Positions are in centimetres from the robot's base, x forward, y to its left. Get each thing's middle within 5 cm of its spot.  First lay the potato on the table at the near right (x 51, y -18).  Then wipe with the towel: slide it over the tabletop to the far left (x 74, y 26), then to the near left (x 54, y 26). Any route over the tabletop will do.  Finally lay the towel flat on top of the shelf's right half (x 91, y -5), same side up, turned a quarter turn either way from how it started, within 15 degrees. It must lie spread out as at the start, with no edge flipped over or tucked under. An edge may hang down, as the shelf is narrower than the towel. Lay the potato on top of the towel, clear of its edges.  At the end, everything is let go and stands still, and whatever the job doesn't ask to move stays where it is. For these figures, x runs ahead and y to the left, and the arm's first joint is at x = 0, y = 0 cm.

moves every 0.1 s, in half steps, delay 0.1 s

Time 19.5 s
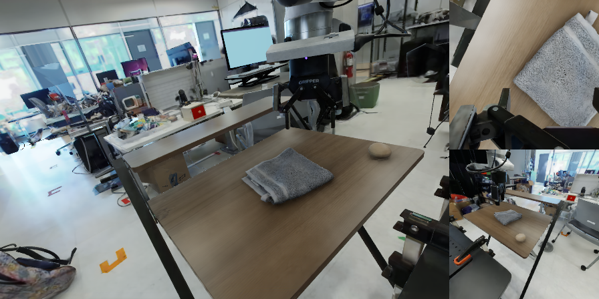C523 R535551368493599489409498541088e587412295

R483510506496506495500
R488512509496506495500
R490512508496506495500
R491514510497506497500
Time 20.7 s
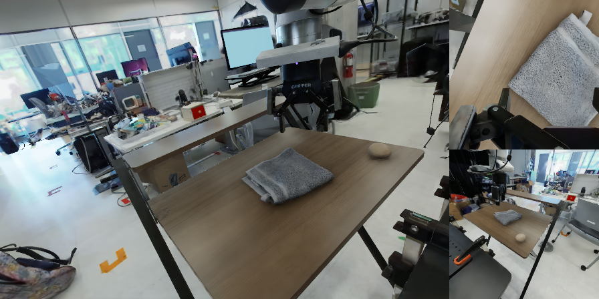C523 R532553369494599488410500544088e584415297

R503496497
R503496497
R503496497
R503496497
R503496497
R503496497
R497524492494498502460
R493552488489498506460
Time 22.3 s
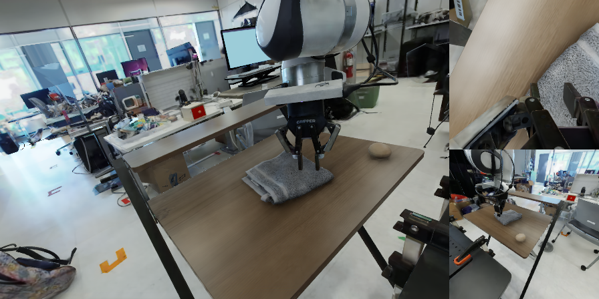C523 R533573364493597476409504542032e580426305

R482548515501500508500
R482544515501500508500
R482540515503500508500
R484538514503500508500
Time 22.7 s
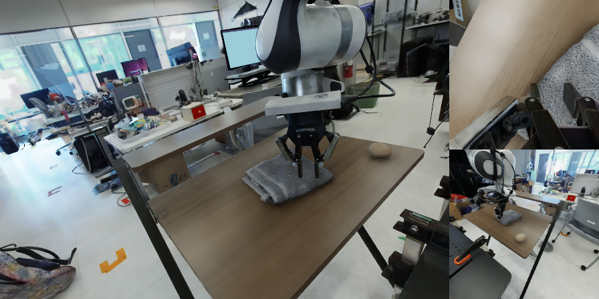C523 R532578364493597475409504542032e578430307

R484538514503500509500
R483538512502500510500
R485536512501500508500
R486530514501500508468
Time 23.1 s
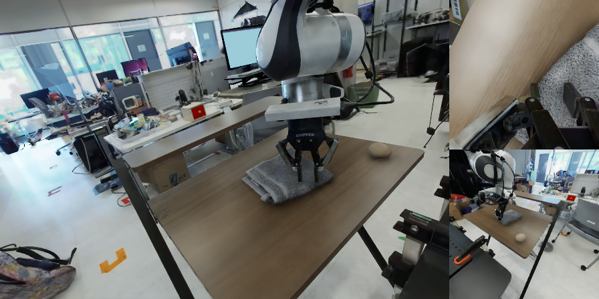C523 R532580364493597475409504542032e578432308

R485528512501500508468
R487528511501500508470
R491528510501500508479
R492528507500498506488
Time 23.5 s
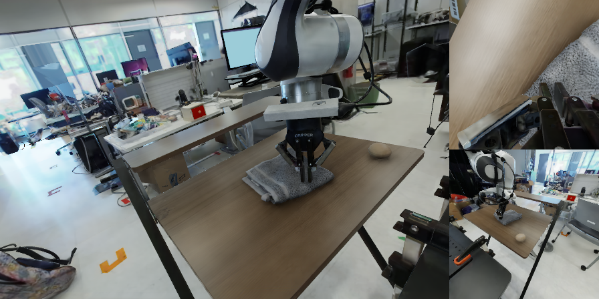C523 R531580364492597476409503542011e578432309

R494526506502500506491
R494522506501500504491
R496518506503500501491
R496514506
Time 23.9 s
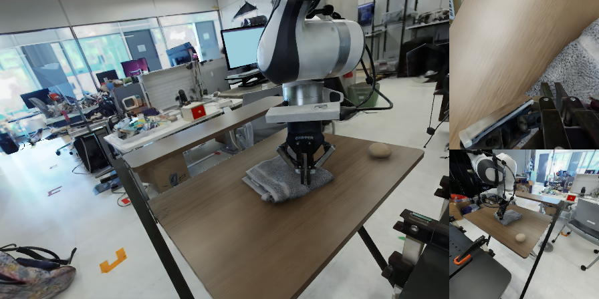C523 R531582365490596475409501542009e578434310

R495512504
R495512504
R495512504
R495512504
R497512503
R497512503
R497512503
R497512503
R497512503
R497512503
R497512503
R497512503
R497512503
R497512503
R497512503
R497512503
R484496502
R472482499
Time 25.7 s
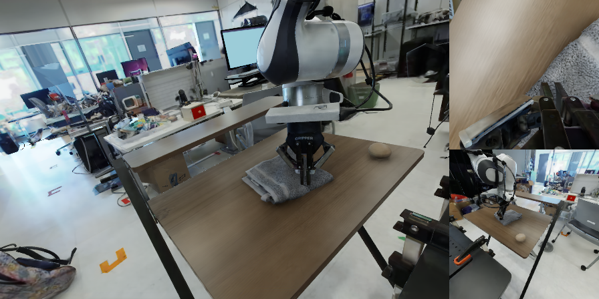C523 R530582365490596475409501542009e578434310

R445482494
R424484489
R407488484
R401490480
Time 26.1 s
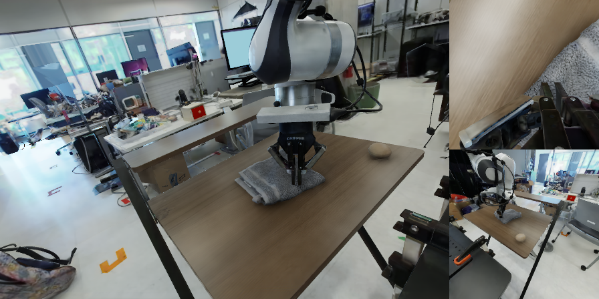C523 R524581365488596476409499541009e577435309

R401492480
R405492483
R408490486
R409490488
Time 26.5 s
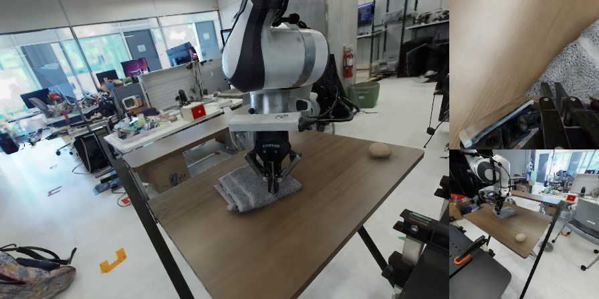C523 R509581361487596476409498541009e571439307

R409490490500502494491
R409490488500500494491
R407492489500500494491
R407492489500500494491
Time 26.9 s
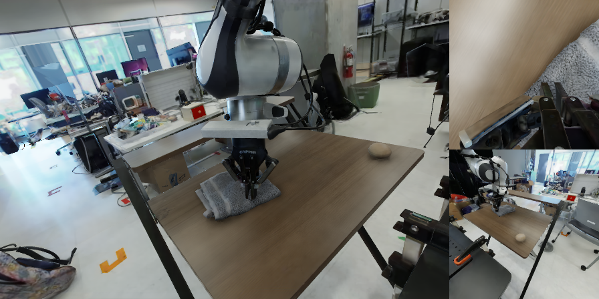C523 R495581359487596476409498541009e567445305

R407492491500500494491
R407492491502502493491
R417490494502502493491
R426490495501502491491
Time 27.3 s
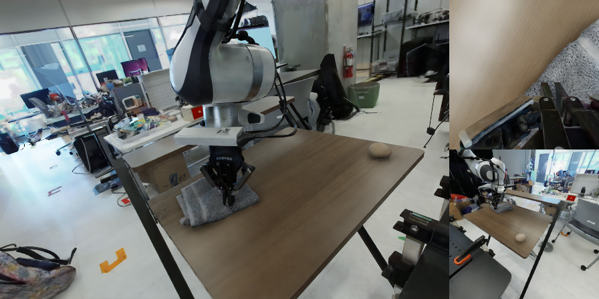C523 R482581356486596475409498542009e563451304

R466490476501500491491
R504490458502500493491
R534488441502500493491
R553484428504502492491
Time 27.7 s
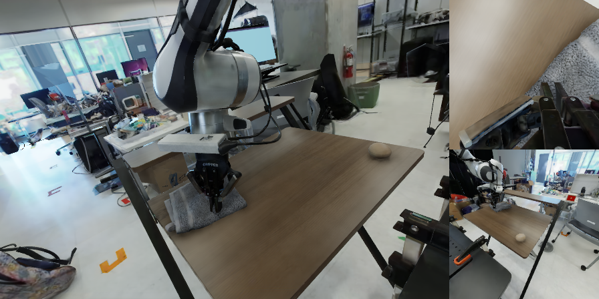C523 R475582354486596475409498541009e560455303

R569484407501500491491
R580484397499500492491
R585484393499500492491
R589484393500500494491
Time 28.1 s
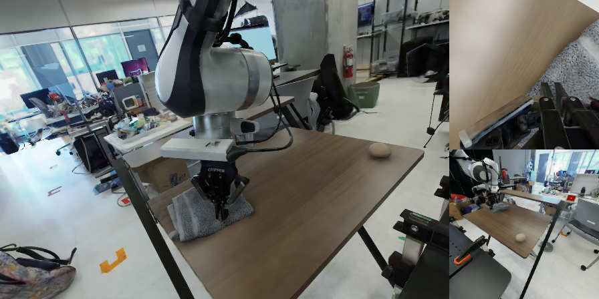C523 R480582346487596477409498542009e561447300

R591484393500498494491
R592484395498498494491
R592484395498498494491
R592484397
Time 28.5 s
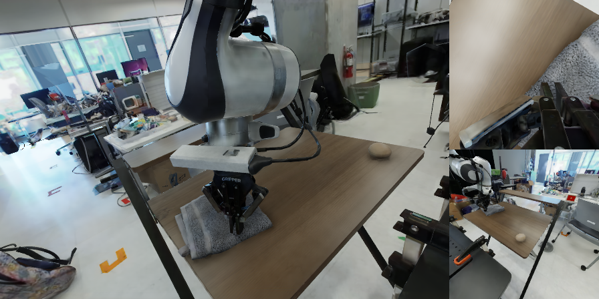C523 R488582334487596476410498543009e563438296

R591484399
R589484400
R581484411
R572484423
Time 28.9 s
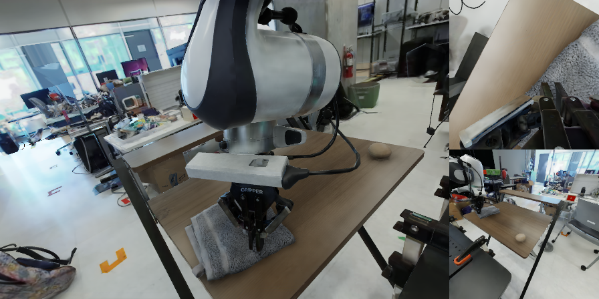C523 R496582323487596476410499543009e565431293

R555458459510498498491
R539432490518500504491
R526408514526502508491
R518388527531504508491
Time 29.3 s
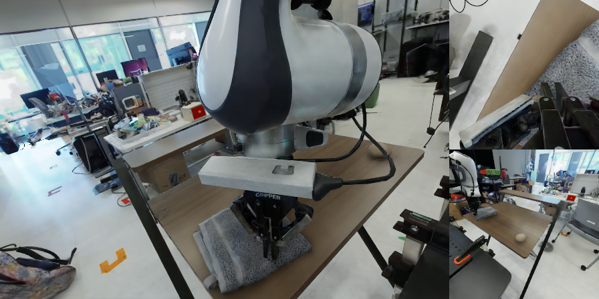C523 R501580319486597480410496543009e568426290

R518378532531506508491
R518376532531506508491
R520378531531508508491
R522382530532508507491
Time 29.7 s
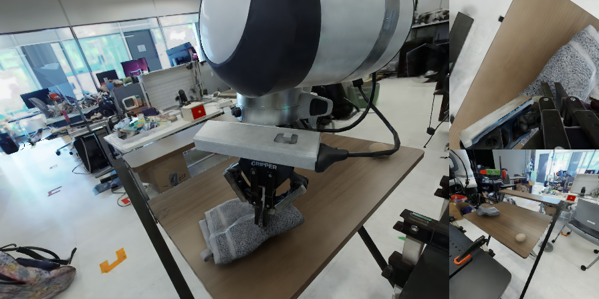C523 R500567326480598496411484543009e571418284

R525384529531508508491
R527386527527510509491
R531388527518516508491
R535388528511520507491
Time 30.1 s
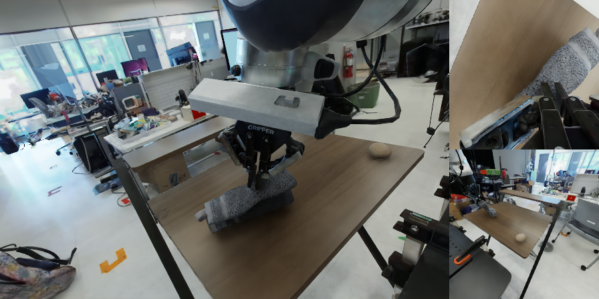C523 R500554334476596511414473543009e576411277

R540388528506522506491
R541390526503524508491
R544394520500524506491
R545398518498524505491
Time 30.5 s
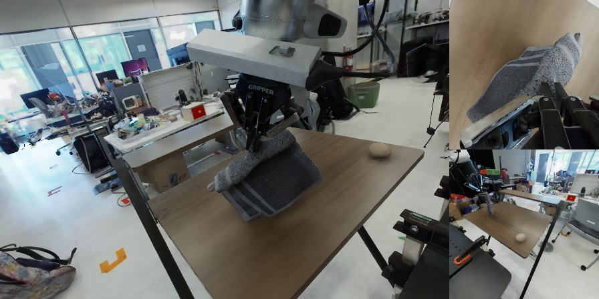C523 R503540343474594521419467549009e582405273

R546400515496524506491
R545402513496524506491
R537428497495518504491
R529454481493512505491
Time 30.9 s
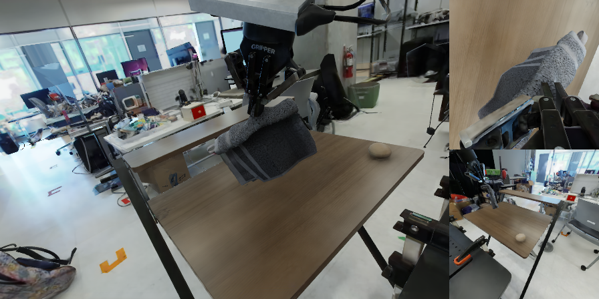C523 R506527350474593526426463557009e589401270

R521478469492506503491
R518490468492504501491
R517492470494502500491
R516490473494502500491
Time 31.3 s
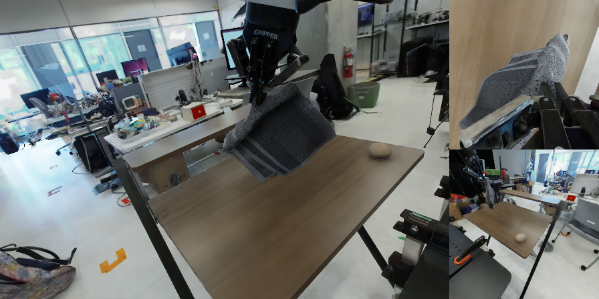C523 R508524351474593526428463559009e593399270

R513488476
R508488482
R507490489
R503496497
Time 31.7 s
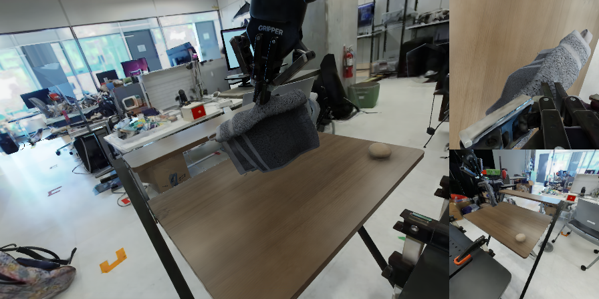C523 R509523348474593524429464560009e595398269

hold
R499504503
R498504505
R498504505
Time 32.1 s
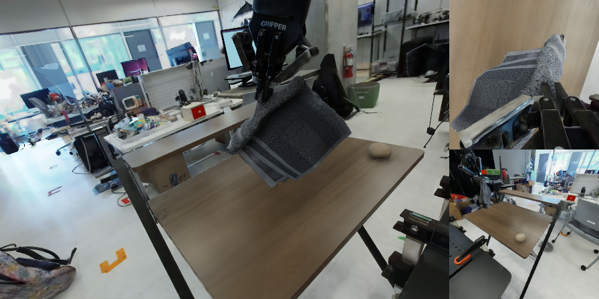C523 R510522347473593524429464561009e597397269

R496504506
R496504506
R496504506
R496504506
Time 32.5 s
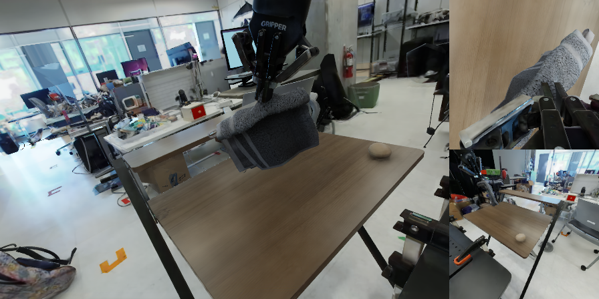C523 R510522347473593524429464561009e597397269

R496504506
R496502506
R496500506
R495498504
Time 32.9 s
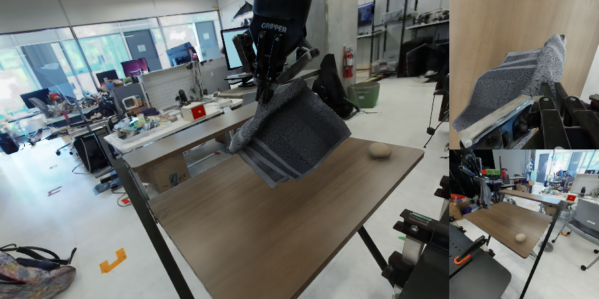C523 R510523347474594524429465561009e596397269

R495498504
hold
hold
hold
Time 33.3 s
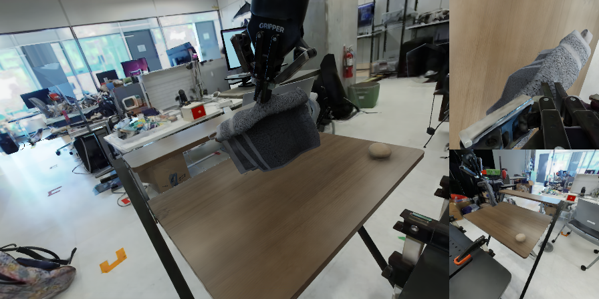C523 R509523348474593524429464560009e596397269

hold
hold
hold
hold
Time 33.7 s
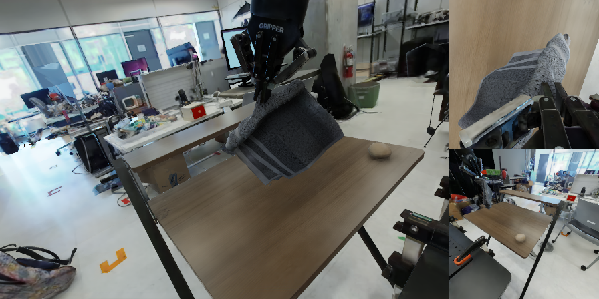C523 R509523348474593524429464560009e596397269

hold
hold
hold
hold
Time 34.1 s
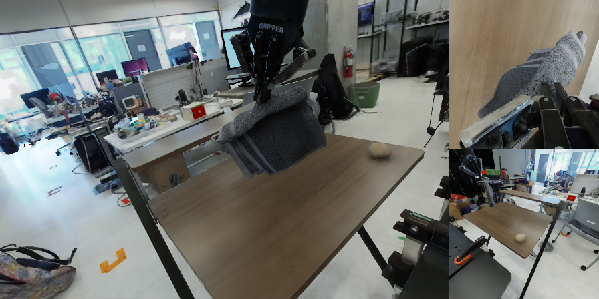C523 R509523347474593524429464560009e596397269

hold
hold
hold
hold
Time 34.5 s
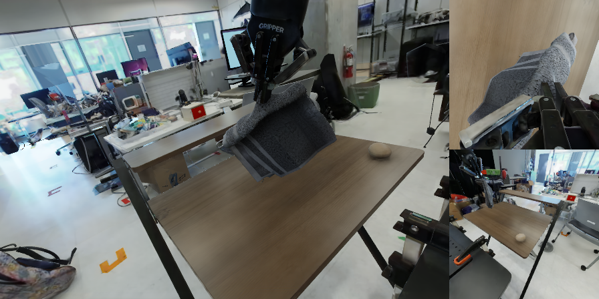C523 R509523348474593524429464560009e596397269

hold
hold
hold
hold
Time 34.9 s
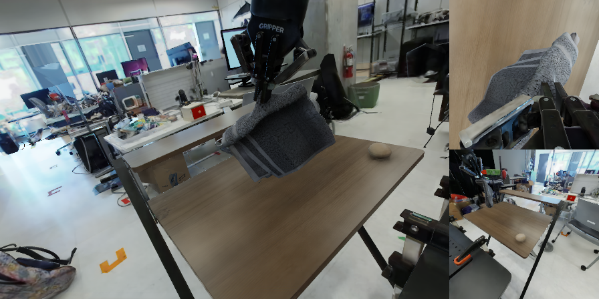C523 R509523348474593524429464560009e596397269

hold
hold
hold
hold
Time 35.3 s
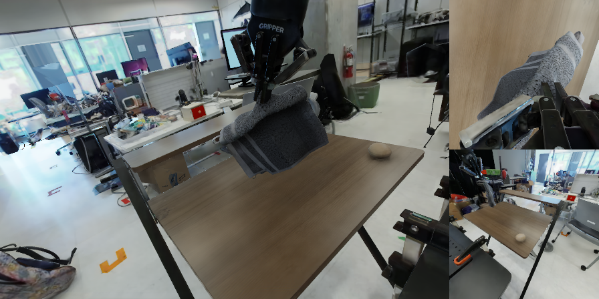C523 R509523348474593524429464560009e596397269

hold
hold
hold
hold
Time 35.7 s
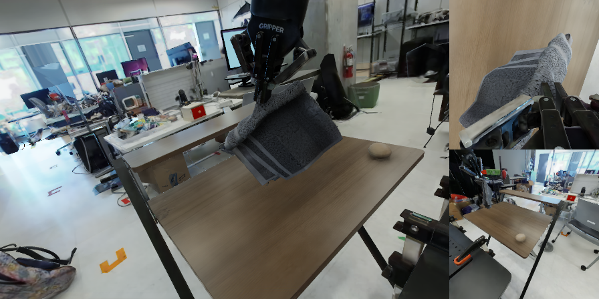C523 R509523348474593524429464560009e596397269

hold
hold
hold
hold
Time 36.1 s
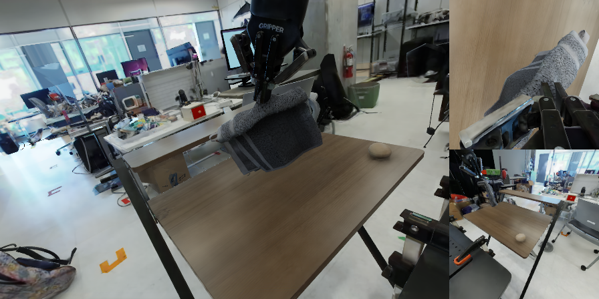C523 R509523348474593524429464560009e596397269

R517492524501506502491
R532484548501512504491
R545478567501514504491
R553472577501516504491
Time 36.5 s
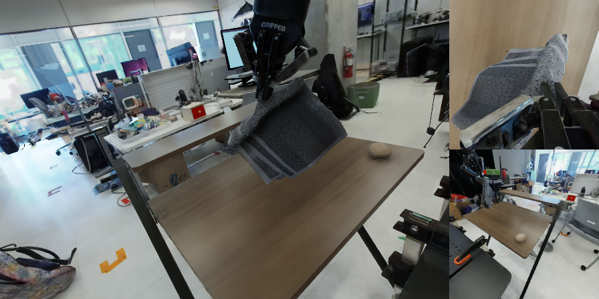C523 R512522351474593525431463562009e596397270

R553468581502518506491
R549466578502516506491
R547466577502516506491
R547466577502516506491
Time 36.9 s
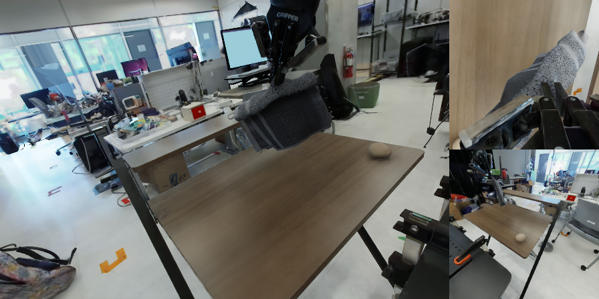C523 R520519363474592529438461568009e599397272

R546468575501516504491
R547468577501516504491
R547468577501518504491
R547470577501516504491
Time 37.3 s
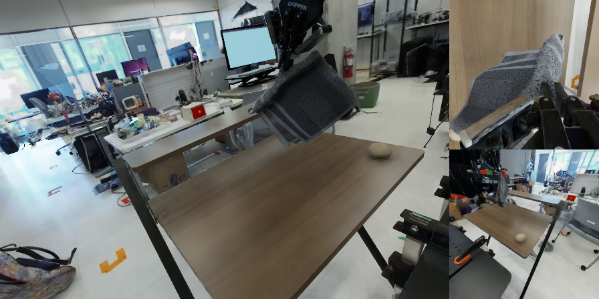C523 R527515375474591533445458572009e600397274

R547472577501516504491
R547474577501516502491
R547476579501516502491
R546478579500518500491
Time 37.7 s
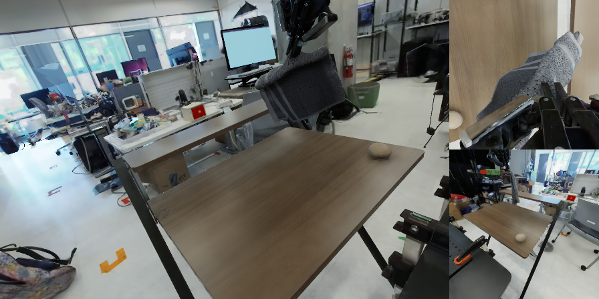C523 R535510386474589537453454575009e602397276

R546480581498518501491
R545480584498518501491
R544480586500516500491
R544482586500516500491
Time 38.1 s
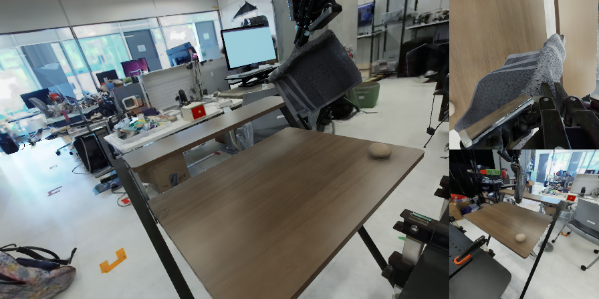C523 R543506397475588541461452579009e602398279

R542482587500516500491
R541484585498516501491
R539484586498516501491
R537484586499516503491
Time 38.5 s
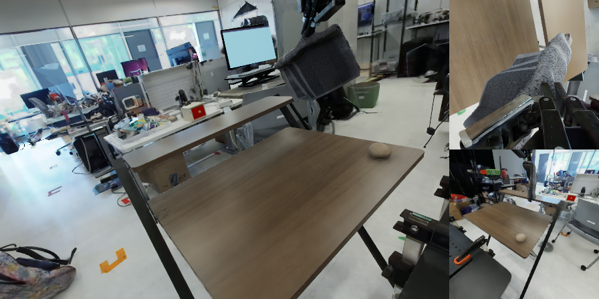C523 R551502409477587544469450581009e600399282

R533484590499518503491
R529488592499518503491
R520492597499518503491
R515496601501518502491
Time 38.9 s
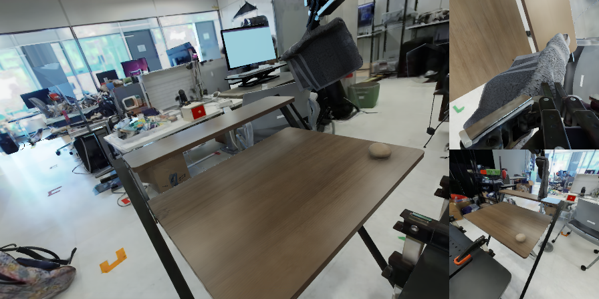C523 R559498423479585548480448583009e598403288

R506502606501518502491
R499508609499520503491
R489514610499520504491
R481516613499522504491
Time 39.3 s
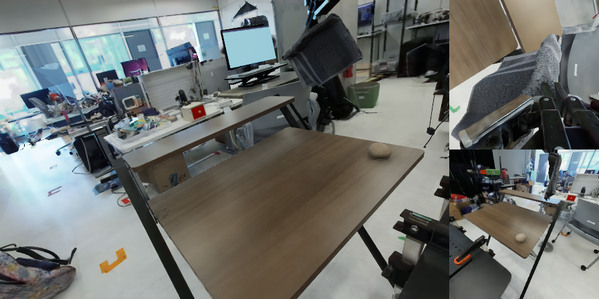C523 R561498435481584550486447584009e594408294

R474520611499522504491
R468524611499522504491
R464524613499520504491
R462526614501520504491
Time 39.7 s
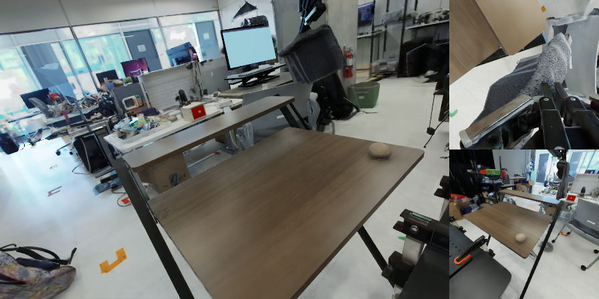C523 R560500448484583553495446584009e589417303

R462526612501520504491
R460526612502522506491
R445528603502522506491
R434530594502524506491
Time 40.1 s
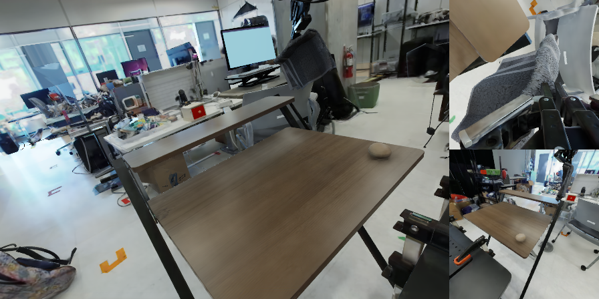C523 R557503462487583555505445583009e585430313

R416534562496518506491
R404534535490512502491
R401530504489506500491
R407524483489504498491
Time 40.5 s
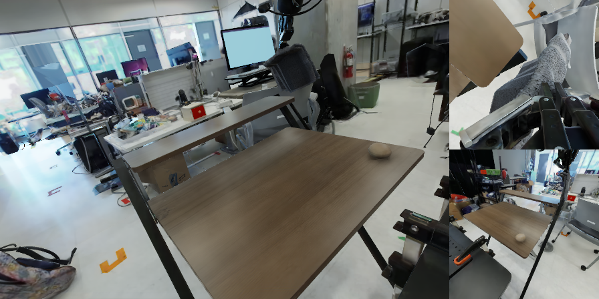C523 R546509469487584553514449585009e583444320

R414520467490504497491
R417520458490504495491
R418520449488506496491
R419522446488506496491
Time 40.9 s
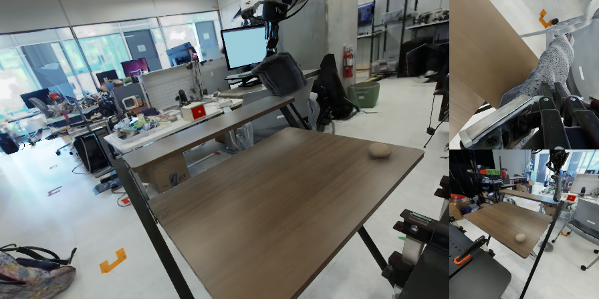C523 R534513464485586548514454587009e581449320

R421524446488506496491
R423524447488504496491
R423526447488504496491
R425528446488506496491
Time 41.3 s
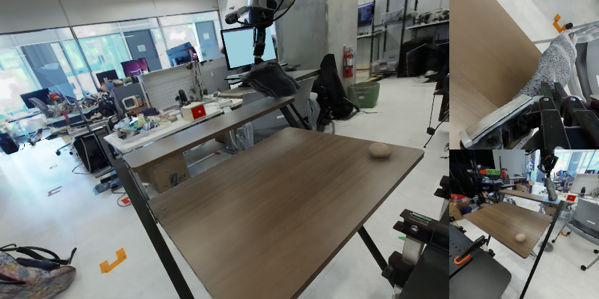C523 R522516456483589542515460590009e577451318

R426532448487508500491
R426538448486510507491
R429542449484510510491
R429546449483510512491
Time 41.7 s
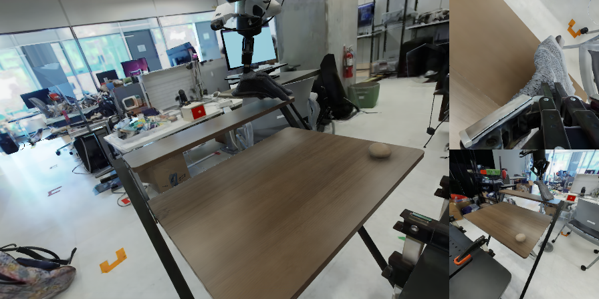C523 R511521448481591537518466593009e575453317

R429550451483512517491
R427554452483514517491
R431562457485516516491
R435564462488516515491
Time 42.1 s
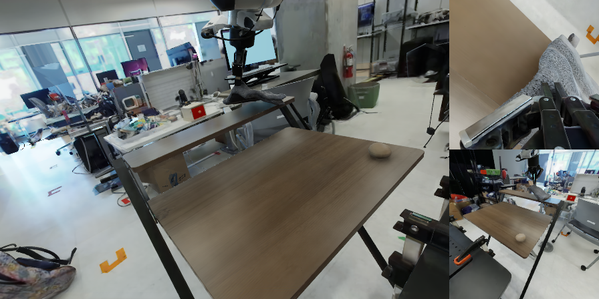C523 R502529441474592529524477594009e573455316

R451548475493514511491
R457544481495514510491
R462540484495514510491
R462538484495514510491
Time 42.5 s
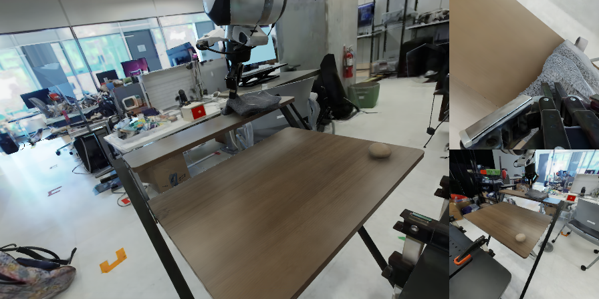C523 R496537437470592526530483594009e572459316

R469532486496510508491
R473530489498510505491
R478526491498510505491
R478524493497508503491
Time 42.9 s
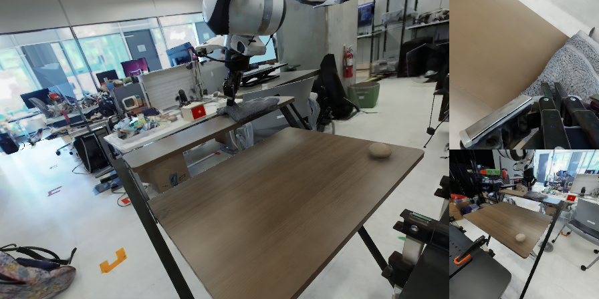C523 R493542435467591525534487593009e571461316

R480522492497508503491
R481522494497508503491
R479522495498508505491
R479522495499508504491
